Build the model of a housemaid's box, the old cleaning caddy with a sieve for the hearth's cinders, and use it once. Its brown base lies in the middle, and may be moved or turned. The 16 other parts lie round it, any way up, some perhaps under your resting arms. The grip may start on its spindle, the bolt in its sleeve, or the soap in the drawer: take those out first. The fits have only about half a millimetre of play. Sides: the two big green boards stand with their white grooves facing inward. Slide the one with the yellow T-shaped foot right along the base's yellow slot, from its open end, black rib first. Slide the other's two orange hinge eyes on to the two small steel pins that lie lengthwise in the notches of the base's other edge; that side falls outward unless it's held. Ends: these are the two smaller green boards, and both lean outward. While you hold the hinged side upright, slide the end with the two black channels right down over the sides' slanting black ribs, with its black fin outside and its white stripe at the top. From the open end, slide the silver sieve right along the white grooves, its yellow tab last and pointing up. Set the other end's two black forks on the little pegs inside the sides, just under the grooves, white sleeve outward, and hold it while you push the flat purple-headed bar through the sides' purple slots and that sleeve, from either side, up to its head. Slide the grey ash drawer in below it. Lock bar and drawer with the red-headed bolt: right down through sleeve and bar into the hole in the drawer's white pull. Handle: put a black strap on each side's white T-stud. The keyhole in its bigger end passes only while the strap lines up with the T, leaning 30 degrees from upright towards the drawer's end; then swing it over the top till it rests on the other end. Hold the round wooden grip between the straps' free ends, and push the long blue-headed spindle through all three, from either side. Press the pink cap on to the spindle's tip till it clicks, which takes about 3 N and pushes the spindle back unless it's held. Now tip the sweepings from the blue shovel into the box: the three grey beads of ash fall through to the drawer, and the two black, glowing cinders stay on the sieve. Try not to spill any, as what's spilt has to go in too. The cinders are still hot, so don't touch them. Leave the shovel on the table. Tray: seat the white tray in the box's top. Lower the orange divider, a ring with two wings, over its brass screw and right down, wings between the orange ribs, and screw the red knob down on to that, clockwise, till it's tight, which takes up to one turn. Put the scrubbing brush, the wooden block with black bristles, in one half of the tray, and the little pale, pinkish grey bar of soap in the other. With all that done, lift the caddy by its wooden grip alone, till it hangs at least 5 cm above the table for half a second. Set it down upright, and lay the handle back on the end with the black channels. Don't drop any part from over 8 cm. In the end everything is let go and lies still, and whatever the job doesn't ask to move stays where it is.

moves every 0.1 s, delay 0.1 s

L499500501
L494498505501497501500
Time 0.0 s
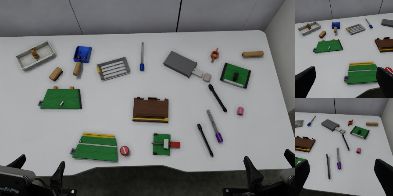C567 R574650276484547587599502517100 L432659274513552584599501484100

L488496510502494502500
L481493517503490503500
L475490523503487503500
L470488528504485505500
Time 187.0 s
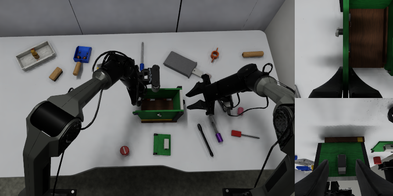C567 R537696330433574498501499400041 L495701341525597500501500400006

R502496500
R501498500
hold
hold
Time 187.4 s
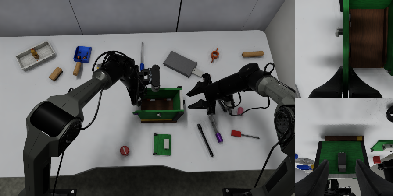C567 R537695330433574499501499400041 L495701341525597500501500400006

R511503500505498494500
R522508500509497488500
R531511501512495483500
R536513501513495481500
R537512502514494481500
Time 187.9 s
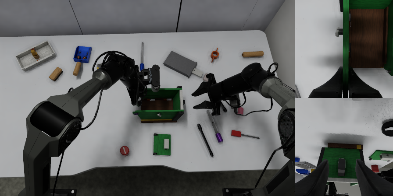C567 R543696330441581503505507400041 L495701341525597500501500400006

R537510503514494481500
R537508504514493481500
R537506505514493481500
R537503506514493481500
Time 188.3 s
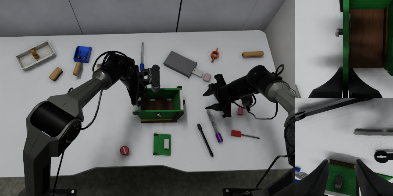C567 R554698331458590512515520403041 L495701341525597500501500400006

R536501506514492481500
R536499507514492482500
R535497508515492482500
R534495508515491482500
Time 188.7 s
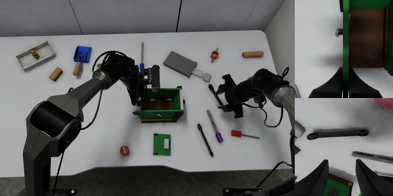C567 R565697332474594522527529408041 L495701341525597500501500400006

R533493509515491482500
R532491510514490482500
R531489510514490482500
R528487510514489482500
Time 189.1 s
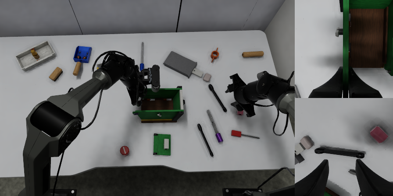C567 R575694335488593534541535416041 L495701341525597500501500400006

R525485510515489482500
R522483510515488483500
R519481510514487483500
R517481509514487483500
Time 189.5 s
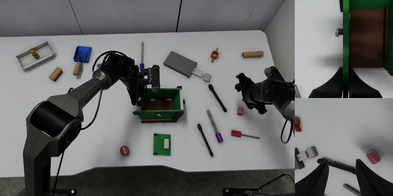C567 R583689337500589546557538427041 L495701341525597500501500400006

R515481509514487483500
R513481509514486483500
R512480509514486484500
R510480509514485484500
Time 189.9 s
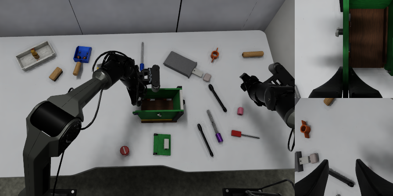C567 R588684339508581558572536441041 L495701341525597500501500400006

R508481509514485484500
R505482508514485484500
R504481508514485484500
R502481508514484485500
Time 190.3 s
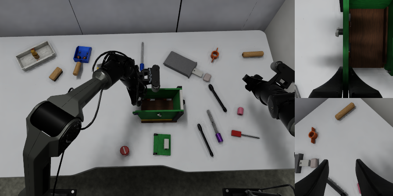C567 R591678341511571570585530456041 L495701341525597500501500400006

R501481508514484485500
R495483505513482486500
R489484503512481487500
R482486500511479488500
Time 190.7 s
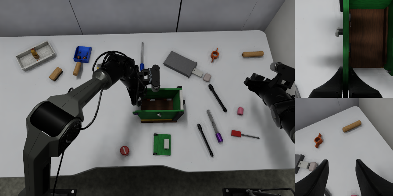C567 R592673342509559580594521474041 L495701341525597500501500400006

R477488498509478490500
R473491495508478491500
R470493493508477493500
R467496489507477494500
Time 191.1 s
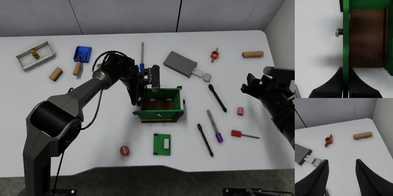C567 R586670341497551586599510497041 L495701341525597500501500400006

R465498487506476494500
R463500483504476495500
R462502480503476496500
R461505476502476497500
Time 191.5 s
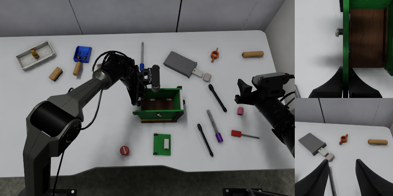C567 R577669337480548586598503521041 L495701341525597500501500400006

R461507473501475497500
R461509469500475497500
R462510467499475498500
R472508475499482499500
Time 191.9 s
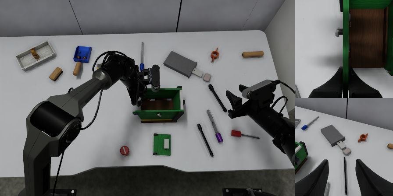C567 R567671329462549579589497545041 L495701341525597500501500400006

R475508475498484500500
R477508475497485501500
R476509473497484501500
R478508475497486501500
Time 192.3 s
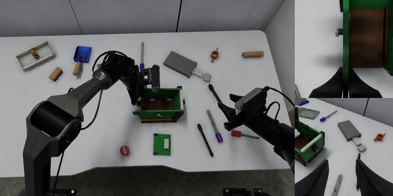C567 R560673321450551570581497559041 L495701341525597500501500400006

R482507478497488501500
R485506481497490501500
R487505484497492502500
R488504486498493502500
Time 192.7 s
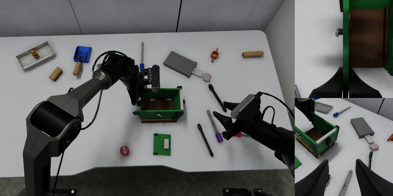C567 R556675316444553563574497568041 L495701341525597500501500400006

R489503487498494502500
R489503487498494502500
R489503487498494502500
R490503488498494502500
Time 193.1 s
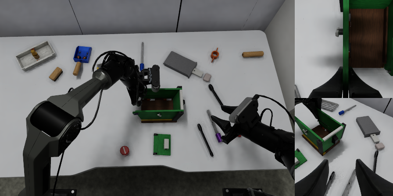C567 R554676313441554560570498571041 L495701341525597500501500400006

R491502491499495503500
R493501493499496503500
R494501495499497502500
R494501495499497502500
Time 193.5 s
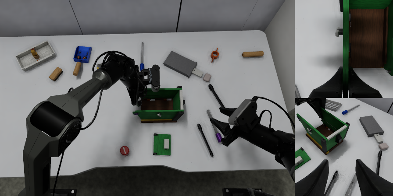C567 R553677312440554558569499572041 L495701341525597500501500400006

R494502495499497502500
R494502495499497502500
R494502495499497502500
R494501495499497502500
R494501495499497502500
R495501496
R496502497
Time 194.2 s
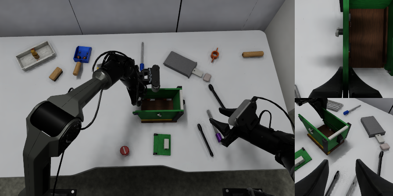C567 R553676311439554558568500573041 L495701341525597500501500400006

R496502497
R497502497
R498501498
R498501498
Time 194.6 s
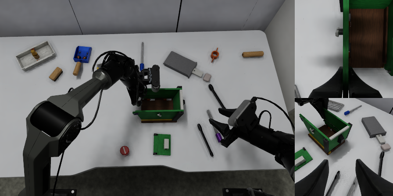C567 R553677311438554557568500574041 L495701341525597500501500400006

R498501498
R498502498
R498502498
R498502498
R498501498
R498501498
R498501499
hold
R499501499
R499501499
R499501499 L502500497500494500495
R499501499 L504501494500487500495
R499501499 L505501493500481500495
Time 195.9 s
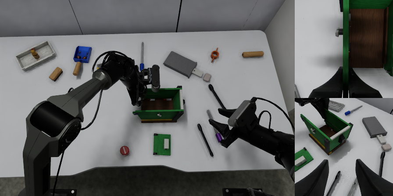C567 R552677310438554557567500574041 L495701340525597501503500400006

L506500493500478499495
L507500494500477499495
L507500496501476499496
L507500497501476499496
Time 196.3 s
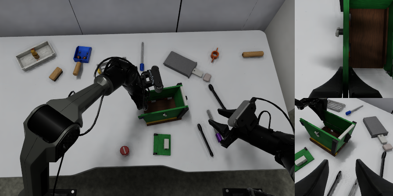C567 R552677310437554556567501574041 L496701337523597505526499403006

L506500497501476499496
L506500497501476499496
L505500497501476499496
L505500497501476499496
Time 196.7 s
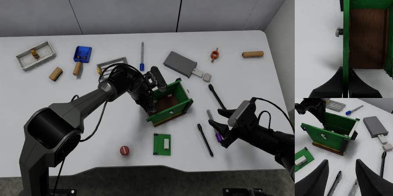C567 R552677310437554556567501574041 L498701335521597510545499411006

L504500497501475499496
L504500497501475499495
L504500496501476499496
L503500496501476499496
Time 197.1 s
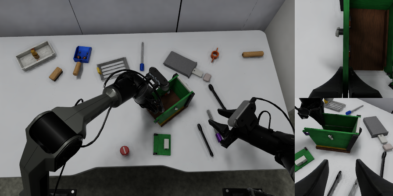C567 R552677310437554556567501574041 L500701333518597515565500424006

L503500496501476499496
L503499496501476499496
L503499496501476499496
L504500495501476500496
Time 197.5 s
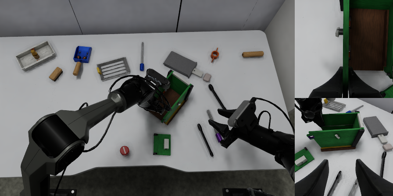C567 R552677310437554556567501574041 L502701331514597520581500441006

L504499494501477500496
L504499495501477500496
L504499495500477500496
L504499496500477499496
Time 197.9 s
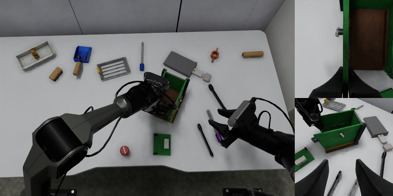C567 R552677310437554556567501574041 L503701328509597523592501462006

L504499496501477500496
L504499496501477500496
L504499495501476500496
L504498495501477500496
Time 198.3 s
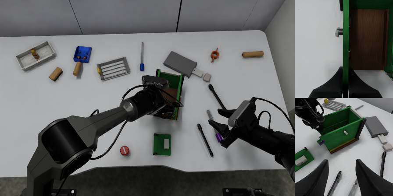C567 R552677310437554556567501574041 L505701326504597524599500484006

L503498495501477500496
L504498495501477500496
L504498495501477500496
L503498498501484501496
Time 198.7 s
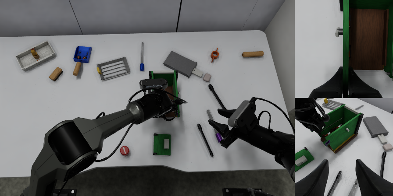C567 R552677310437554556567501574041 L506701324498597525600500508006

L501498500501491501496
L500498501501496501496
L499498502501497501496
L499499502501497501496
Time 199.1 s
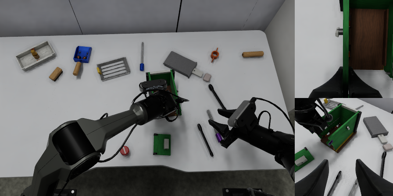C567 R552677310437554556567501574041 L507701323496597524599500517006

L499498502501497501496
L499498502
L499498502
L499498502
L499498502
L499499502
L498499502
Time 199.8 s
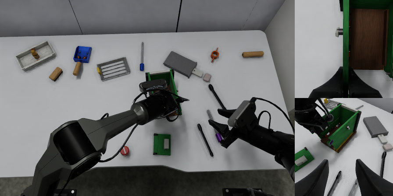C567 R552677310437554556567501574041 L507701323496597524598500519006

L498499502
L498499502
L499499501501501501520
L498499501501501501520
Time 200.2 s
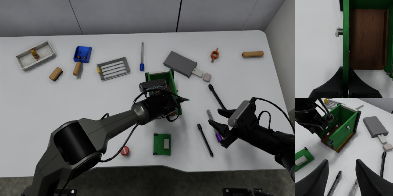C567 R552677310437554556567501574041 L507701323495597525598500520008

L499499501501501500514
hold
hold
hold
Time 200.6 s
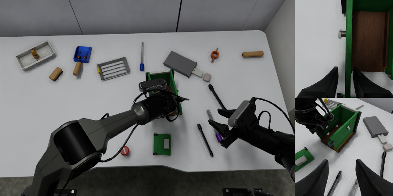C567 R552677310437554556567501574041 L507701324495596526598500520024

hold
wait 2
L499492496
L500484494
L501477493
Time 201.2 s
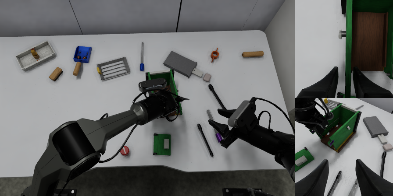C567 R552677310437554556567501574041 L507700324495596526598500520024

L502474491
L503481493
L504489495
L504496496
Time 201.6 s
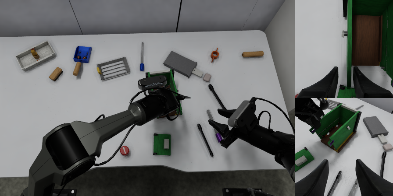C567 R552677310437554556567501574041 L506693322495596527598500519024

L504498497
L504498497
L504498497
L504498497
L504498497
L504498497
L503499498
L502499499
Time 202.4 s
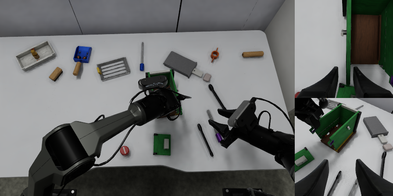C567 R552677310437554556567501574041 L507692322495596526598500519024

hold
hold
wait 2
L496486516506496499508
L492471532513493497508
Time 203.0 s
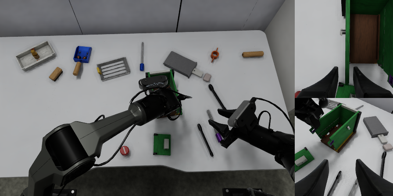C567 R552677310437554556567501574041 L507692322495596526598499519026

L488459544519490496505
L484451550522488495500
L482448550523487495500
L481447547522488495500
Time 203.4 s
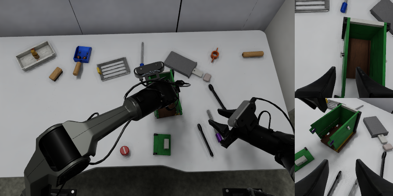C567 R552677310437554556567501574041 L505680333496591542596492527032

L479446543522488495500
L477445541522488494500
L475443538522487494500
L473442536522487494500
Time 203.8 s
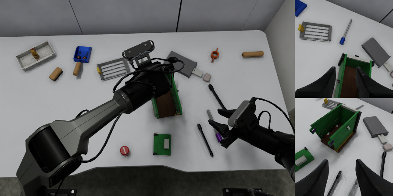C567 R552677310437554556567501574041 L500664346495579561592479535032

L472440533522487494500
L470439531522488494500
L468438528522488494500
L467438525522488494500
